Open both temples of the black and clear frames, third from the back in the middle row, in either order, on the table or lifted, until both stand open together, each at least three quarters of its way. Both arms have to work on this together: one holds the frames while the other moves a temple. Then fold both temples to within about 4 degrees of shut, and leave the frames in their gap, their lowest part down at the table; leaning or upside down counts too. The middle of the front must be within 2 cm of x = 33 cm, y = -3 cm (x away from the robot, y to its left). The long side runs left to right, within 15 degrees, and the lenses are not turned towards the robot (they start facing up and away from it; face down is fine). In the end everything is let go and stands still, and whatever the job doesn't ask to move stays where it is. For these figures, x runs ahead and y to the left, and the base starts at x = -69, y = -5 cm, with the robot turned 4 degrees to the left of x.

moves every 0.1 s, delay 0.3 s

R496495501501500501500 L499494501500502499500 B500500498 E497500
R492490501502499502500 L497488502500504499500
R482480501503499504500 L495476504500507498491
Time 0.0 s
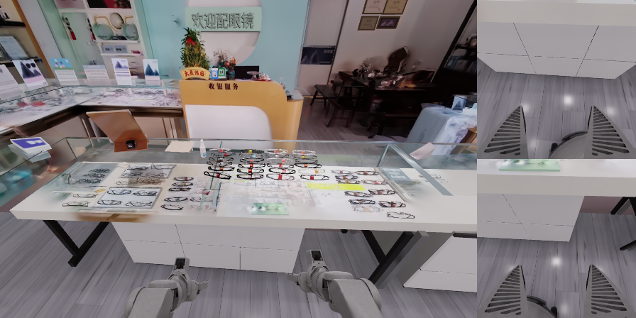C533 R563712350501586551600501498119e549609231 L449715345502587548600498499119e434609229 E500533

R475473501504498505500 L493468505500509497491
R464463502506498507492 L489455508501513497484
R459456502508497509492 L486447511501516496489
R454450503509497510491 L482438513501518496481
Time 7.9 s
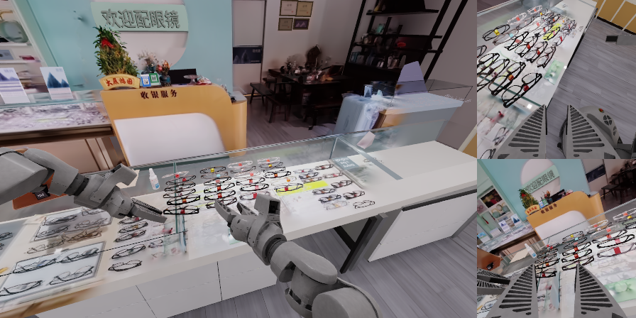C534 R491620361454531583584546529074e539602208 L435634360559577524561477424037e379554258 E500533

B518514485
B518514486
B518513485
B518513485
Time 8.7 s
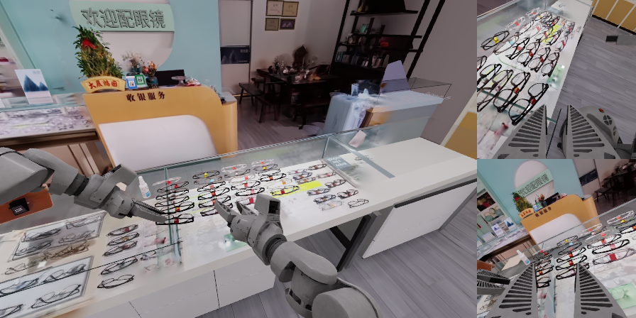C533 R490616362453531582583546531074e540598210 L434629359558577525562477425037e380549257 E500533

B518514485
B518513485
B518513485
B518513485
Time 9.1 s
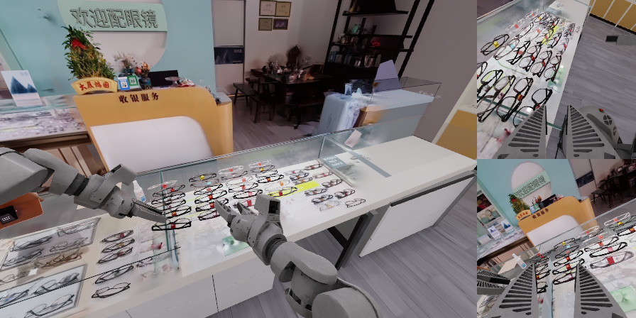C533 R489617363452531582583546531074e540599211 L433631360558577525562477425037e380551258 E500533

B518514486
B518514486
B518514485
B518514485
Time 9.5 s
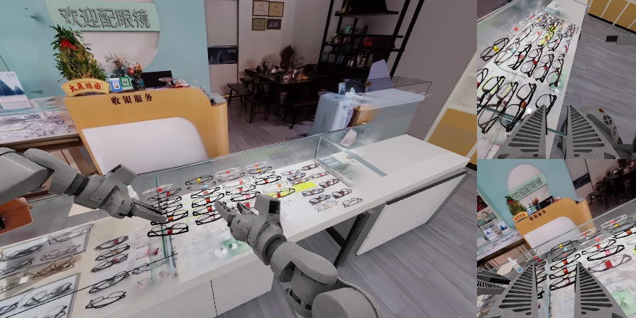C534 R494616360453531583584546530074e543599208 L438630358559577524561477424037e383550256 E500533

B518514485
B518513485
B518513485
B517513485
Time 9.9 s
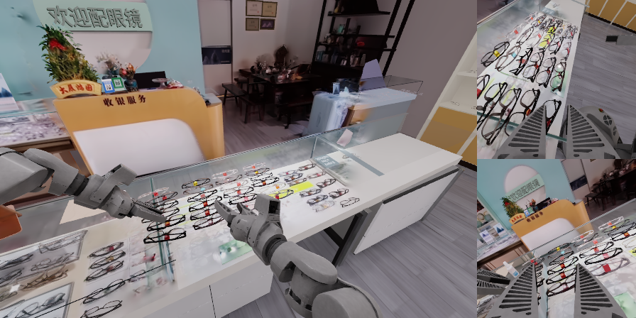C533 R490618362452531582583546531074e541601210 L434632359558577525562477425037e380552257 E500533

B517514485
B517514485
B517514486
B518514486
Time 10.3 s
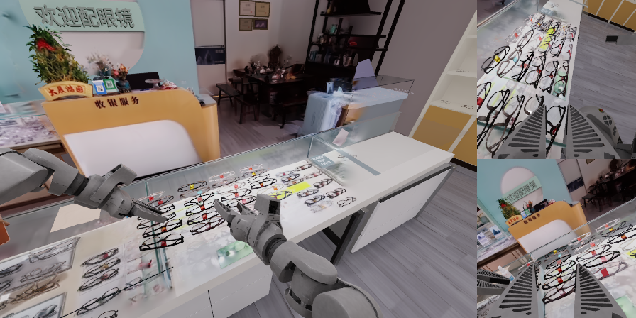C533 R490618361453531582583546530074e540601209 L434632359559577524562477425037e379552257 E500533

B518513485
B518513485
B518513485
B518513485
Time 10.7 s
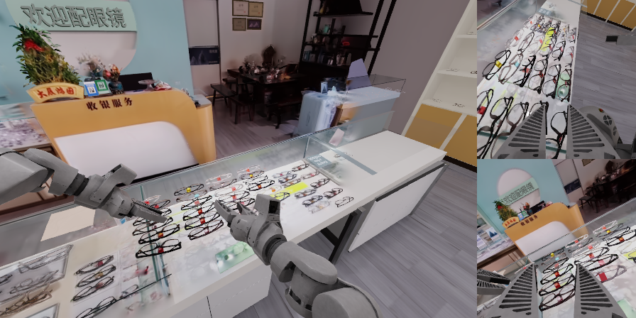C533 R490619363453531583584546530074e539601210 L434632361559577524561477424037e379553259 E500533

B518514485
B518514485
B518514485
B518513485
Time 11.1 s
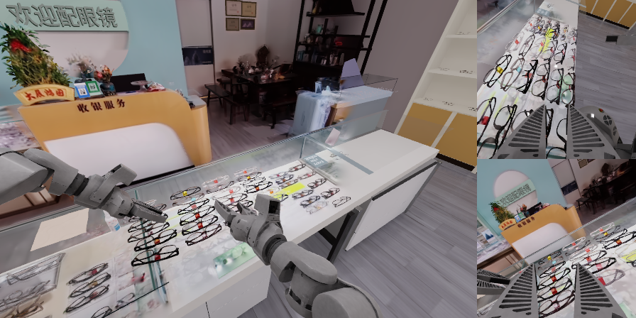C534 R491616363453531582583546530074e541599211 L435630361559577524562477425037e380550259 E500533

B517513485
B517513485
B517513485
B518513486
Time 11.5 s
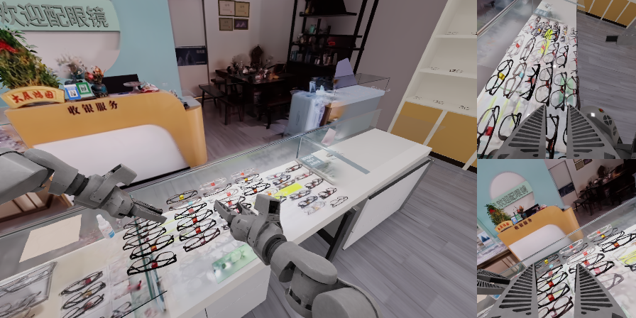C533 R491618364454531583584546529074e539601211 L435632362559577524561477424037e379552260 E500533

B518513485
B518513485
B518512485
B519512485
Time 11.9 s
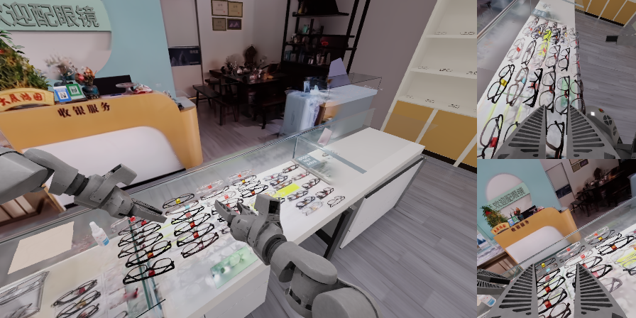C533 R490619363454531583584546530074e539601211 L434633362559577524561477424037e379553260 E500533

B519512486
B519511485
B519511485
B520511485
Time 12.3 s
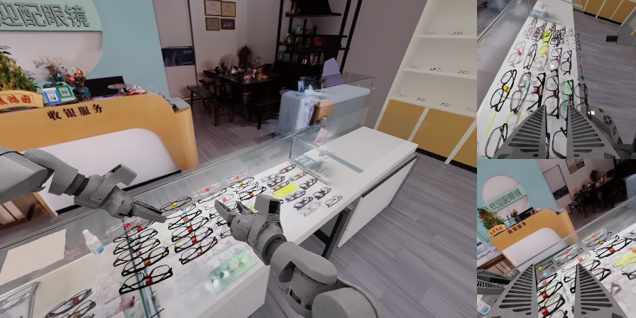C532 R489616364453531582584546530074e539598212 L433629362559577524561477424037e379549260 E500533

B516508490
B512505494
B508503497
hold
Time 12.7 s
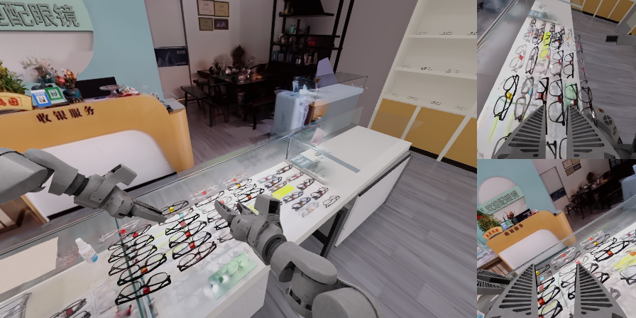C533 R488618363453531582583546530074e539601211 L432632361559577525562477425037e378552258 E500533

hold
hold
hold
hold
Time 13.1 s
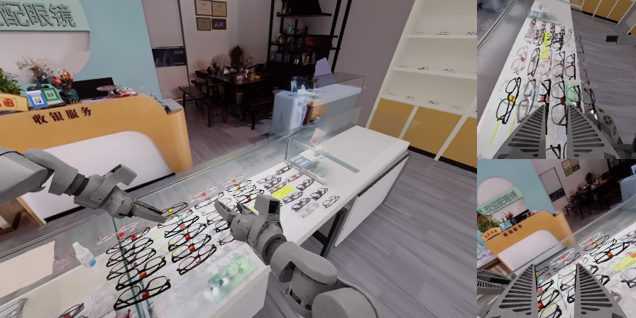C534 R488624362453531583584546530074e537607210 L432638361559577524561477424037e377558259 E500533

L501502503498501502500
L501503505496502503500
L500499514494504505500
L501499519492505507500
L504493531490506509500e521479566
L507492536489507510500e532459580
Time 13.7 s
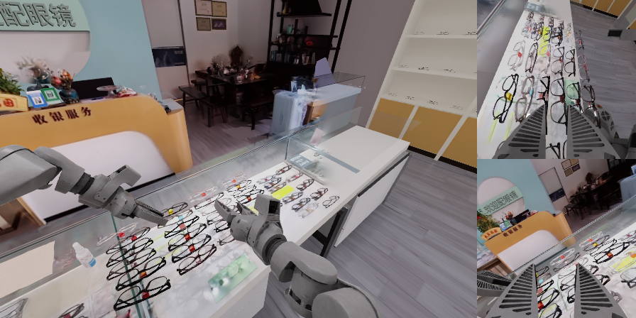C534 R488624362453531583584546530074e537607210 L432642360556581517560475424037e378557265 E500533

L506489542488508511500e549437590
L504486546488509513500e580422600
L502493543493507514500e573437579
L496499543500505518500e562452558
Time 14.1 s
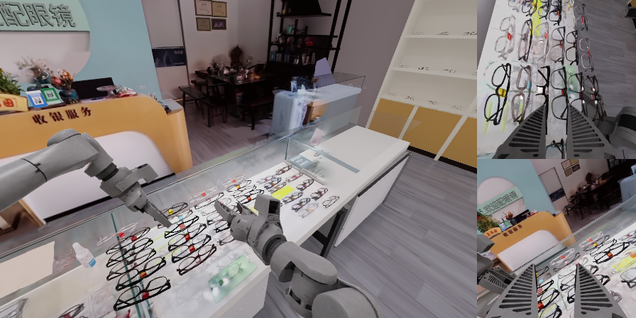C534 R488624362453531583584546530074e537607210 L434648363548588497556467424037e387551287 E500533

L494504540508502518500e532468528
L505508528513500512500e501489501
L508516505506500505500
L503518495
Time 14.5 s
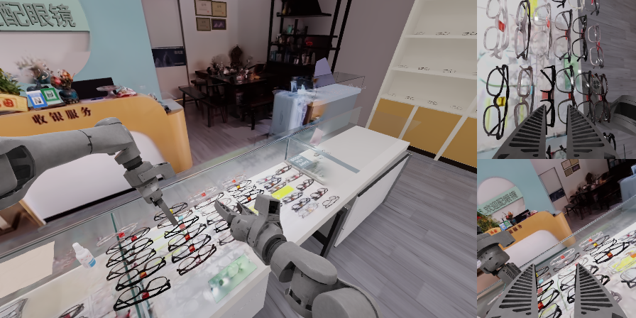C534 R487621359453531582583546531074e538604207 L436650367534593487557469424037e403535303 E500533

L501510497
L502504499
L502501500
hold
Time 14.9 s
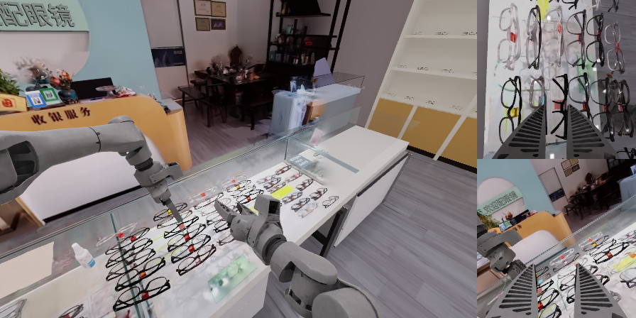C534 R487621359453531582583546531074e538604207 L437654371527596495559479422037e404533304 E500533

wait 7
L499503499
L499506498
L500510498
L501511498
L502510498
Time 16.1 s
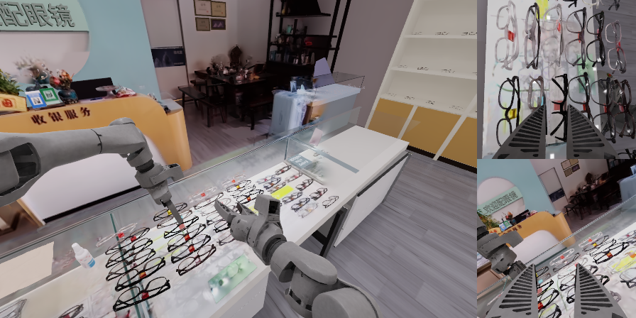C534 R487621359453531582583546531074e538604207 L438655371527596495558479421037e404534304 E500533

L502508499
L501506500
L500504500
L500503500
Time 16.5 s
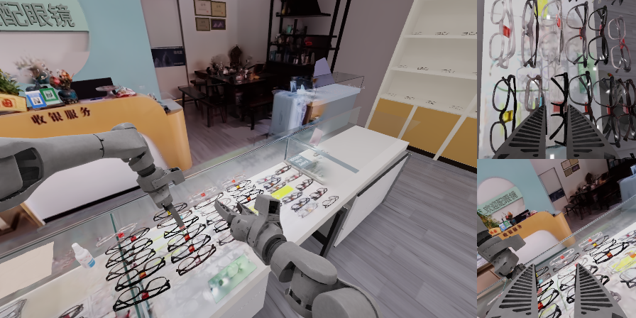C534 R487621359453531582583546531074e538604207 L438659370527596494558479421037e404536304 E500533

L500502500
L500501500500500501494
L500501500500500501494
L499500499500500500488
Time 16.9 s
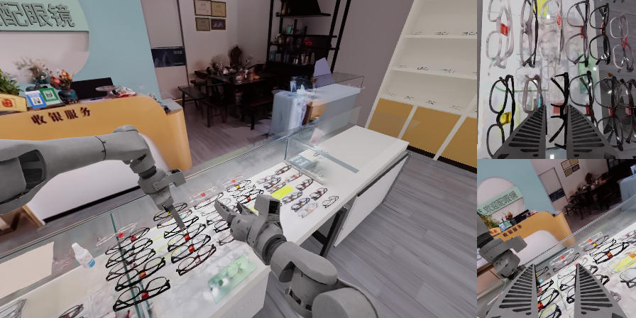C534 R487621359453531582583546531074e538604207 L439661370527596494558479421037e405537305 E500533

L498500499500500500488
L498500500500500500488
L500500500500500500489
L500500500500500500494
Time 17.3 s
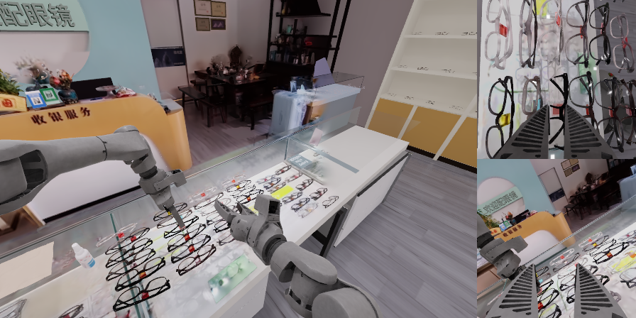C534 R487621359453531582583546531074e538604207 L439661370526596495558480421024e405537305 E500533

L500500500500500500490
L500500500500500500494
L500500500500500500494
L500500500500500500494
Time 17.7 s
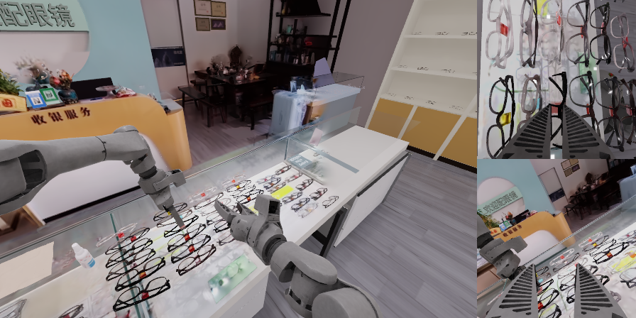C534 R487621359453531582583546531074e538604207 L439661370526596495558480421018e405537305 E500533

L500500500500500500504
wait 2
L499495500
L499491500
L498484501
L497480502
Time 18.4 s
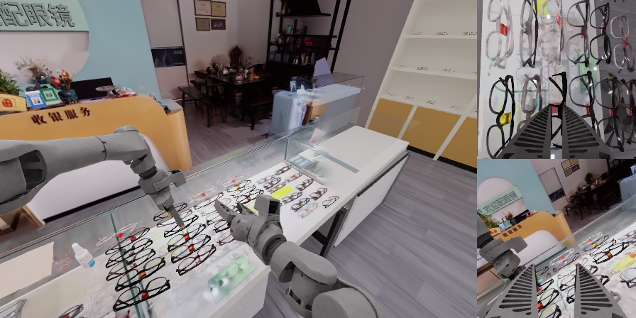C534 R487621359453531582583546531074e538604207 L439661370526596495558480421018e405536305 E500533

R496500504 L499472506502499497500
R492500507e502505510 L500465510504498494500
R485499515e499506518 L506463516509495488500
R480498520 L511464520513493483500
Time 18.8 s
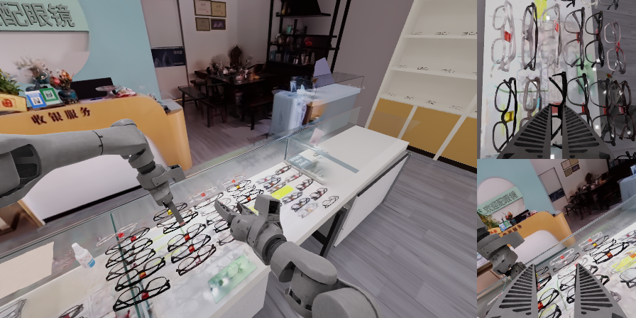C534 R487621359453531582583546531074e538604207 L439655371527596495558479421018e403534303 E500533

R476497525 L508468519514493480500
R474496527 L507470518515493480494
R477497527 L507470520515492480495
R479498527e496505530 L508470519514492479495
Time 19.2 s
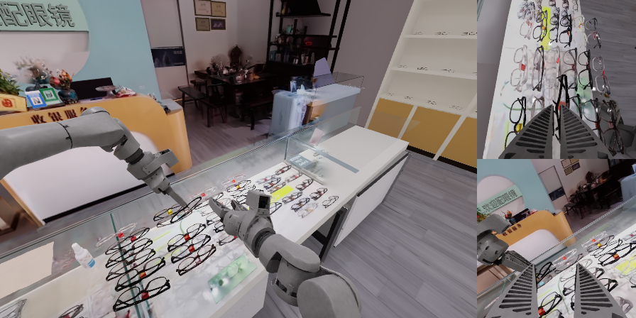C534 R481622364452532582583546531074e536605214 L444639378545588511559479422010e393531294 E500533

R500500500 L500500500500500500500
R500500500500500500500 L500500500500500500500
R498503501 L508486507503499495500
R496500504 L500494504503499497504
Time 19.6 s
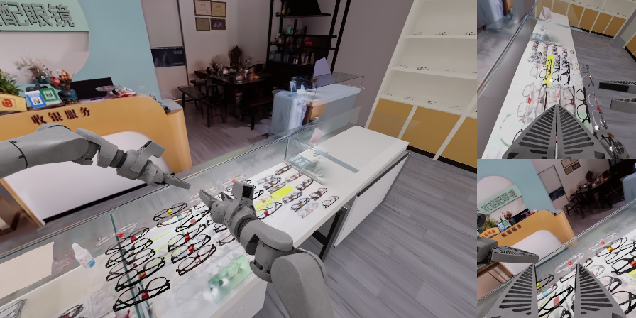C534 R473622373452532582583546530074e533606223 L448629385563571530560478423000e384534282 E500533

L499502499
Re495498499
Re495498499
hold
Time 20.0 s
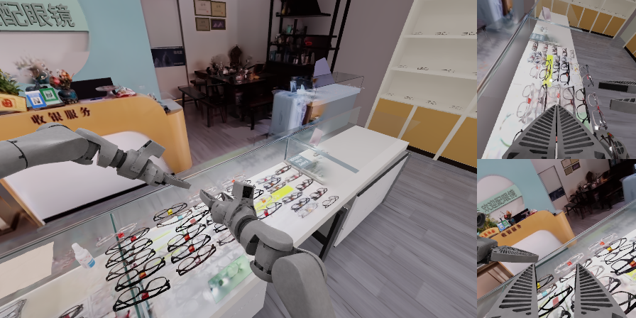C534 R473623373453532582584546530074e534607223 L449627386565570531560478423000e384534282 E500533

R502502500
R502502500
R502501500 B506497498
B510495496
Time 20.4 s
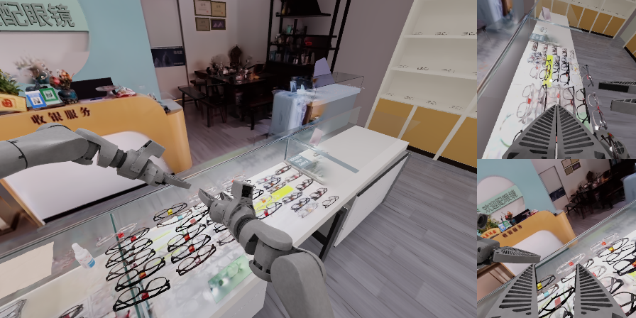C534 R472622373452532582583547530074e533606223 L449627386565570531560478423000e384534282 E500533

B515492494
B518491493
B520490492
B521490492
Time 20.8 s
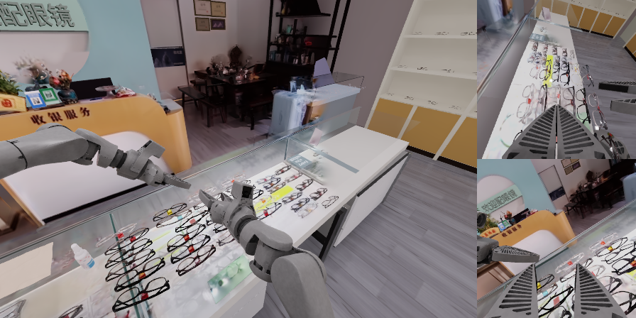C534 R473623373453532582583546530074e533606223 L449627387565570531560478423000e385534283 E500533

B521490492
B521490492
B521490492
B521490492
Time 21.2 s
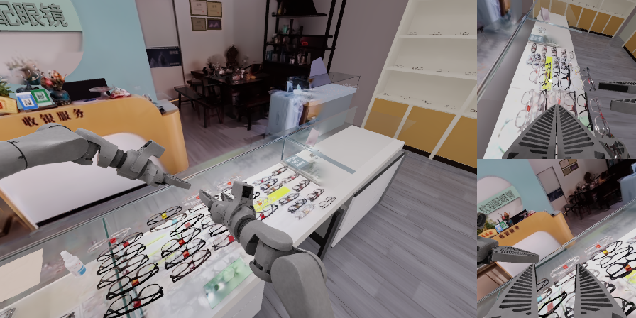C533 R476618378453532582583546530074e536602228 L452622391565570531560478423000e387530288 E500533

B521490492
B521490492
B521490492
B516492494
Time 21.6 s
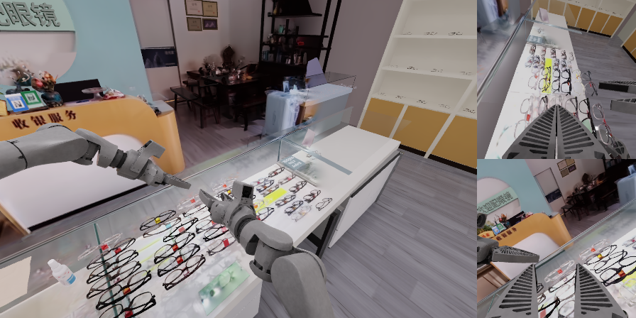C533 R474620376453532582583546530074e534603226 L451624389565570531560478423000e385531286 E500533

B512494496
B507497498
hold
hold
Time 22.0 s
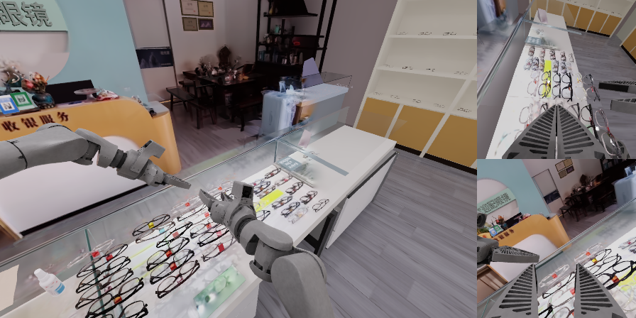C533 R474620376454532583584546529074e531604225 L451624390565570530558478422000e384532287 E500533

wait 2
L496502496497500501537
L492505492495501503537
L485509484490503505525
L480511479487505507505
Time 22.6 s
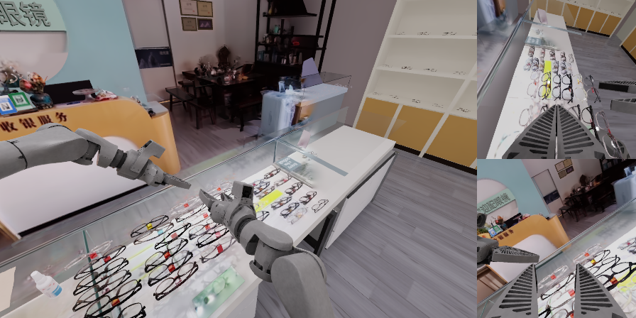C533 R473620376454532583584546529074e531604225 L450625389565570529559478422006e384532287 E500533

L475513474484505509500
L473514471482506510500
L471514470481506511500
L472513471481506511500
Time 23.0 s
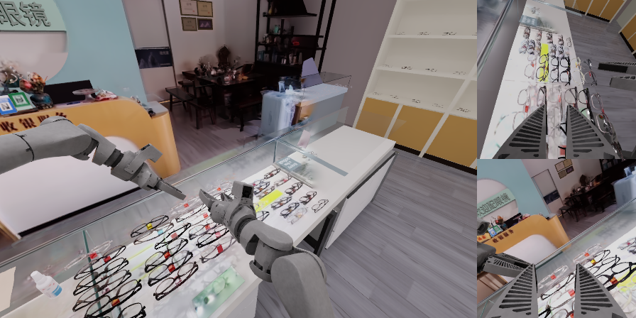C533 R473620376454532583584546529074e531604225 L442631382559579515557472423036e387530292 E500533

L483516478486505509500
L493518485492503507500
L506521492499502505500
L511526495503500504500
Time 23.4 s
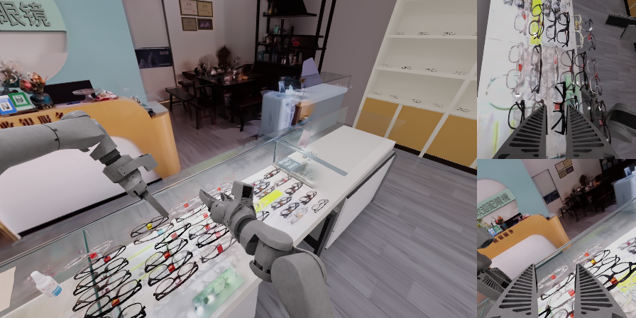C533 R473620376454532583584546529074e531604225 L429639368545588488557461427036e396528302 E500533

L512523494
L508518494
L505509497e504500503
L504503499e504497503
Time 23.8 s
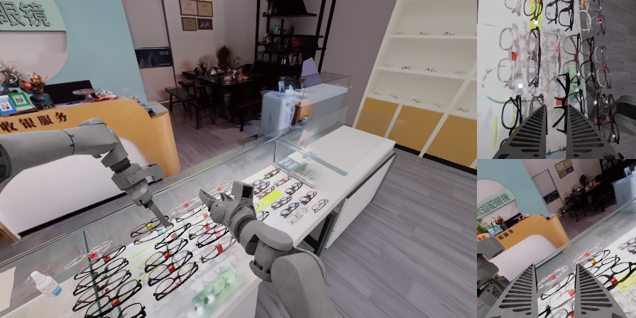C533 R473620376454532583584546529074e531604225 L430648365538591486557465426036e399530304 E500533

L502496505
L502496504
L502497502
L502498501
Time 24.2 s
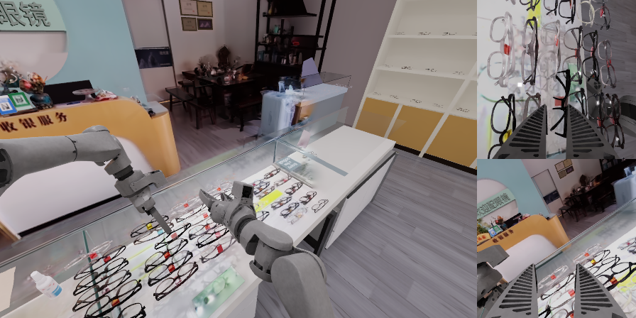C533 R473620376454532583584546529074e531604225 L431653363538591485558464427036e399531304 E500533

L502498500
hold
hold
hold
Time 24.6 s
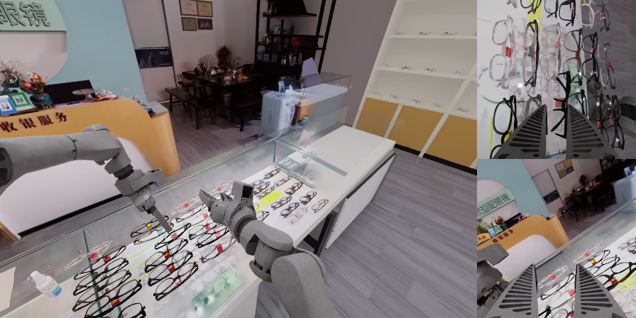C533 R473620376454532583584546529074e531604225 L432652364538591486558464427036e399531304 E500533

hold
L503504498504500499500
L505508497508501497500
L501507495505501498500
L498504496
hold
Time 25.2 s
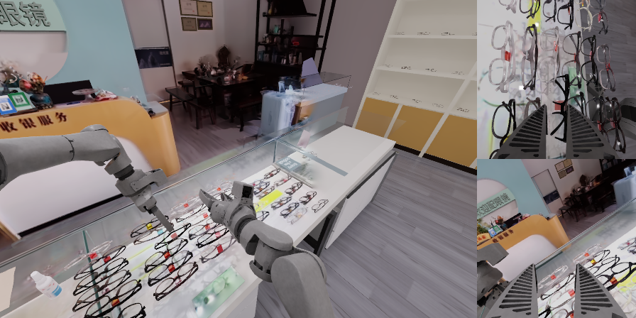C533 R473620376454532583584546529074e531604225 L433652364540591490557467425036e397530303 E500533

hold
L501504500
L503507500
L504508499
L504507499
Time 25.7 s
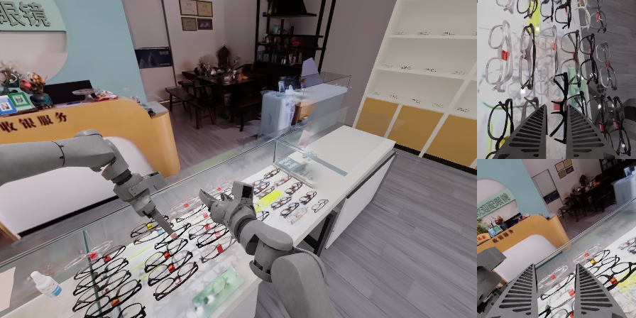C533 R473620376454532583584546529074e531604225 L433654363541591492556468424036e394531300 E500533

L503505500
L503504500
L502503501
L502503500
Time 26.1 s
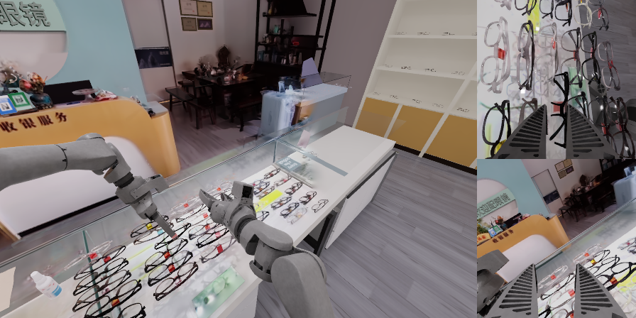C533 R473620376454532583584546529074e531604225 L434656363541591492556468424036e394532300 E500533

L501502500499500499494
L501501500499500499494
L501500499500500500488
L501500499500500500488
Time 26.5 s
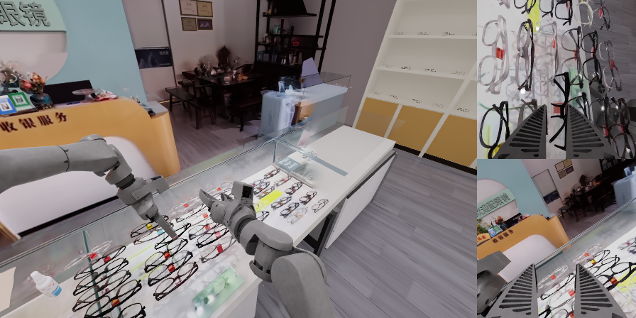C533 R473620376454532583584546529074e531604225 L435657363541591492556468424035e394533300 E500533

L500500499500500500488
L499500500500499500489
L500500500500500500489
L500500500500500500490
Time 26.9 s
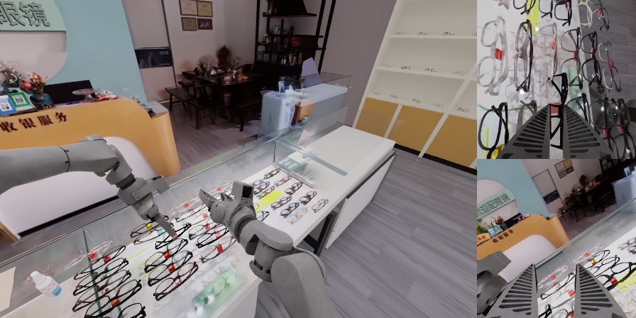C533 R473620376454532583584546529074e531604225 L435657363541591492556468424021e395533301 E500533

L500500500500500500490
L500500500500500500494
L500500500500500500494
L500500500500500500494
